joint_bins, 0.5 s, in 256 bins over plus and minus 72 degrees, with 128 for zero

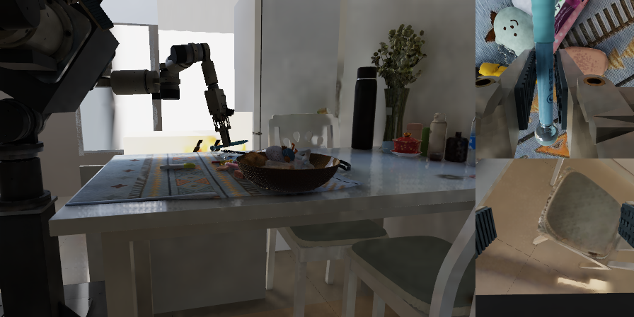R joints 132 25 122 117 -69 83 5, 212 -486 338, 56 -1 -83, 46 -83 32, 76. L joints -35 108 -5 -55 -78 84 -43, 467 66 87, 21 -13 -97, -50 -87 0, 13. Camera 273 -960 214, 22 96 -17, 98 -22 0

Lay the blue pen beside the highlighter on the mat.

128 128 128 128 128 128 128 255 134 120 124 105 126 139 98 0
